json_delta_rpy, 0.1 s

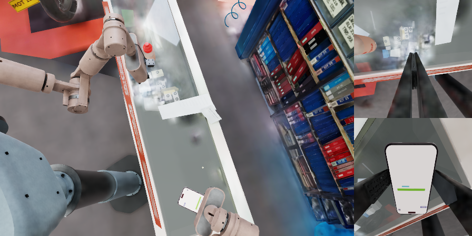R 401 -339 59, -1 -1 -100, -85 -53 1, 75. L 492 219 127, 10 -12 -99, -38 -92 7, 0. Camera 373 -194 993, 14 21 -97, 83 -55 0

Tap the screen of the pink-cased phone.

{"right": {"position": {"x": 11.4, "y": 23.8, "z": 2.1}, "grip": 0.77}, "left": {"position": {"x": -1.0, "y": -27.6, "z": 3.5}, "rotation": {"roll": -1.7, "pitch": -2.6, "yaw": -3.2}}}
